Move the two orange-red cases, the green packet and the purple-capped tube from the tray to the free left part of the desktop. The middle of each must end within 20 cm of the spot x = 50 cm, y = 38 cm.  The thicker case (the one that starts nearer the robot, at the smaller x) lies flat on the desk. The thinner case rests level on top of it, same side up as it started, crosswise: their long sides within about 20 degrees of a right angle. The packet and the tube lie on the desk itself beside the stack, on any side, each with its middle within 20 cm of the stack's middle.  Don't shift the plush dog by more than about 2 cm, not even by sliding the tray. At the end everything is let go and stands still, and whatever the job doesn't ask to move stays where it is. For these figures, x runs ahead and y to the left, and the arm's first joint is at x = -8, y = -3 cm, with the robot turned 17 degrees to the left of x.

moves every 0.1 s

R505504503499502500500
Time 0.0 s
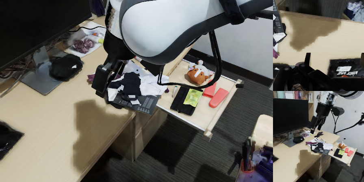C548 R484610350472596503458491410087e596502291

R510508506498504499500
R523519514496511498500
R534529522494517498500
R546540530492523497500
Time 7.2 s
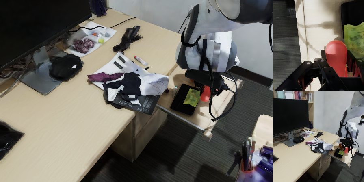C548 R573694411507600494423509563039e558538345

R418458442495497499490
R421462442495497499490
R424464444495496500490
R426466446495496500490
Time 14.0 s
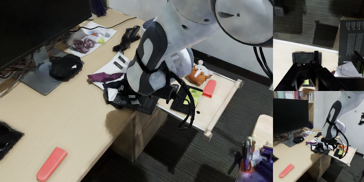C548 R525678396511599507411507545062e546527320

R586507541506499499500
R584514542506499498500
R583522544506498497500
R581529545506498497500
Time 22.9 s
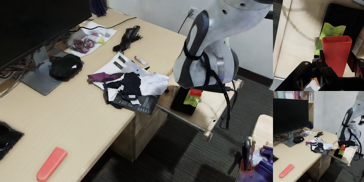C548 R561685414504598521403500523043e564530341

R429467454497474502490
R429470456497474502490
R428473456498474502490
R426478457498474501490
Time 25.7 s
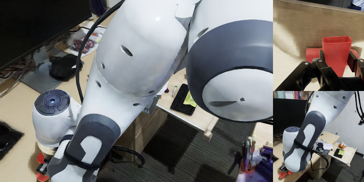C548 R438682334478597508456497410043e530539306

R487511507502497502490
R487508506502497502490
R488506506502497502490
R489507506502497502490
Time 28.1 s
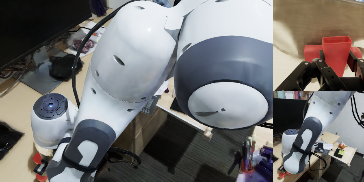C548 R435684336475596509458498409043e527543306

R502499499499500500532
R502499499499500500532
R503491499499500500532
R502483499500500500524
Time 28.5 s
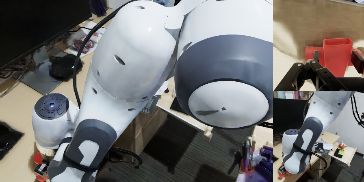C548 R436684336476597509458498409065e528542306

R505468500499500500514
R510458500499501500505
R525459509497506499500
R540464518495511499500
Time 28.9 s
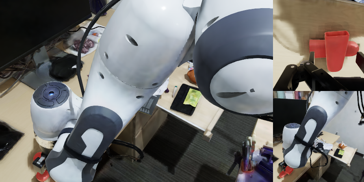C548 R438675338476597509456497410075e533535307

R558477530493518498500
R571487538491524497500
R577495541491527497500
R578499541491528497500
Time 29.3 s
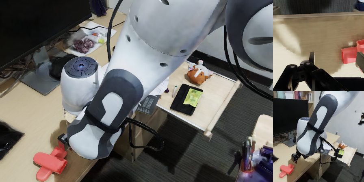C548 R458673351482598508437494422075e541527311

R576500540492528497500
R574501540492528498500
R573501540493529498500
R573501542494529498500
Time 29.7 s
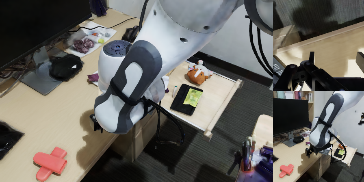C548 R479674364487599505421493440075e548524317

R573501542494529498500
R573500542495529498500
R573501543495529499500
R572501543496529499500
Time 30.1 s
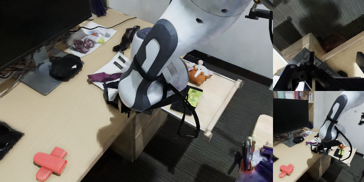C548 R503676378492600504407494464075e554522322

R572502543496529500500
R572503543497529500500
R571507544497529500500
R570510545498529500500
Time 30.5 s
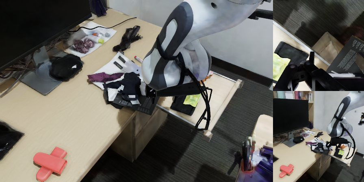C548 R530678393495600502400495495075e561522329

R568518547498529499500
R566526549498529499500
R559535552498527499500
R554542554499526498500
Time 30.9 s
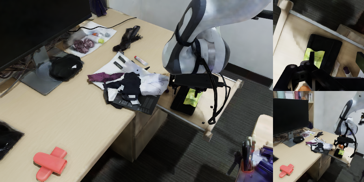C548 R552682405498600501402497522075e565525337

R543542551499523498500
R534541546499520499500
R520533537500515500500
R510526531500511500500
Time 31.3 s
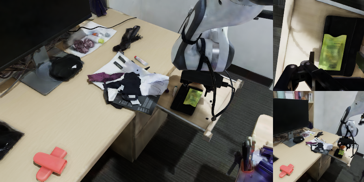C548 R565691415500600500408500538075e566534346

R502517523500507501500
R496511518501505501500
R494507515501503501500
R494505513501503501500
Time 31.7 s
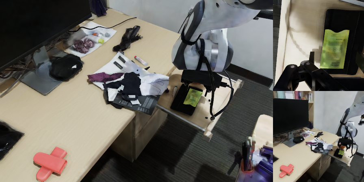C548 R566693417500600500409500541075e566537348

R495505512
R495506511
R496506509
R497505506
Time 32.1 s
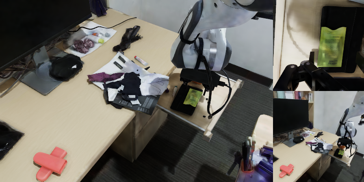C548 R565694419499600501410499543075e565538349

R498504503
R499502501
hold
R499498499
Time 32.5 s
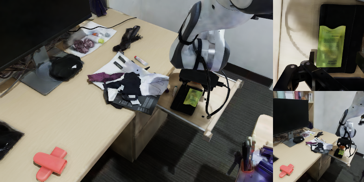C548 R564695420500600501410499543075e565539350

R499497499
R500497499
R500497499
R501497499
R501497499
R501497499
R501497499
R501497499
R501498499
R501498498
R500499497
R500500497
R501500497
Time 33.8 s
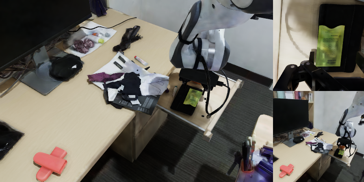C548 R564695420499600501410499543075e565539350

R500500498
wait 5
R502506501
R504511501499501500500
R505520502
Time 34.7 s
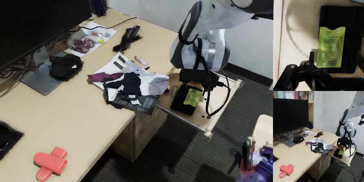C548 R564695419499600501410499543075e565539349

R506529503499502499500
R505533504
R502534507
R500531510
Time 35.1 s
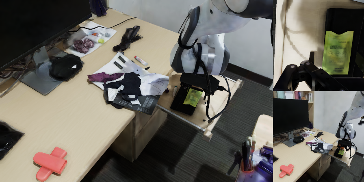C548 R566700417501600498410502544075e564542352

R499527512
R499521512
R499516512
R499513512
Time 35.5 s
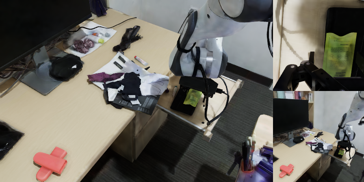C548 R566704417501600498410502544075e564545353

R499511511
R499510509
R500508506
R500505503
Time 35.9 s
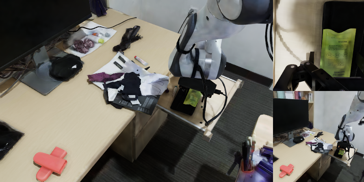C548 R566707420500600500411501545075e564548355

hold
hold
R499497499
R500497499
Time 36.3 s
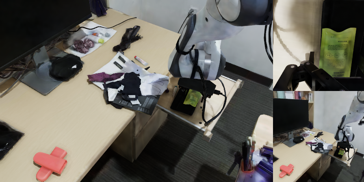C548 R565707421500600500411500545075e564549355

R500497498
R500497498
R500497498
R500497498
R500497498
R500497498
R500497498
R500497498
R501498497
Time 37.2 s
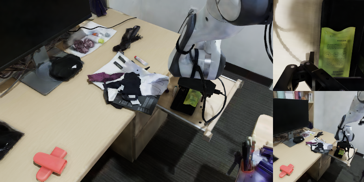C548 R565707421500600500411500545075e564548355

R501499497
R501499497
hold
hold
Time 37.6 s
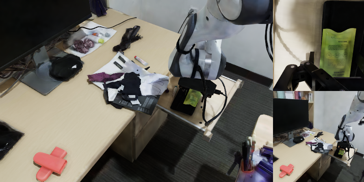C548 R566706420500600500411500545075e564548355

hold
hold
R500500500500500500460
R500500500500500500460
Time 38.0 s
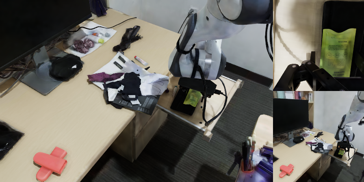C548 R566706420500600500411500545067e564548355

R500500500500500500460
R500500500500500500460
R500501500500500500460
R500501500500500500460
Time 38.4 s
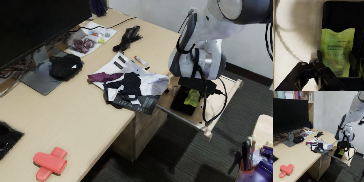C548 R566706420500600500411500545051e564548355

R500501500500500500460
hold
R500494501
R500487501
R495470498500499500490
R490455494
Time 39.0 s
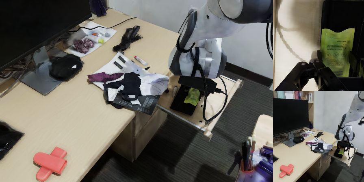C548 R565703421500600501410500544051e564545353

R473444482498496500490
R458438471498494500490
R443441460497492500490
R436446453497490500490
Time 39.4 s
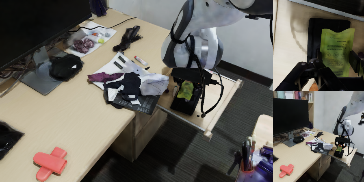C548 R555690416499600500408499539051e561535344

R432456451497489500490
R432464452498489499490
R431473455498489499490
R431479457499488499490
